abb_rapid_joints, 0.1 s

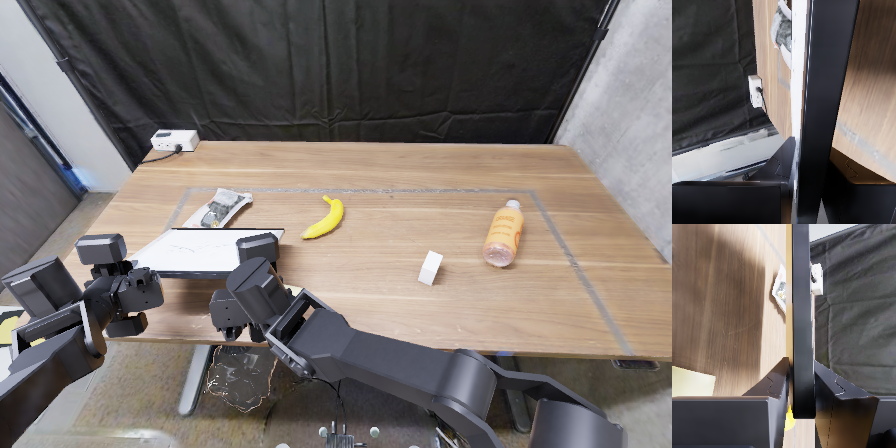R joints 57 117 81 12 23 -68, 373 200 152, 78 49 -38, 43 2 90, 9. L joints 34 84 41 17 21 104, 383 430 144, 89 16 -42, -42 -1 -91, 9. Camera 46 38 629, 68 2 -73, 2 -100 -1
T_ROB_R: MoveAbsJ [57.2,117.5,81.0,12.1,22.9,-67.9], vmax, fine, tool0;
T_ROB_R: g_MoveTo 8.6;
T_ROB_L: MoveAbsJ [33.7,84.5,40.9,17.0,21.3,103.8], vmax, fine, tool0;
T_ROB_L: g_MoveTo 8.6;

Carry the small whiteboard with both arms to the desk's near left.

T_ROB_R: MoveAbsJ [57.6,119.5,82.9,12.6,22.7,-67.7], vmax, fine, tool0;
T_ROB_R: g_MoveTo 0.0;
T_ROB_L: MoveAbsJ [35.2,85.9,40.9,18.8,21.2,104.3], vmax, fine, tool0;
T_ROB_L: g_MoveTo 0.0;
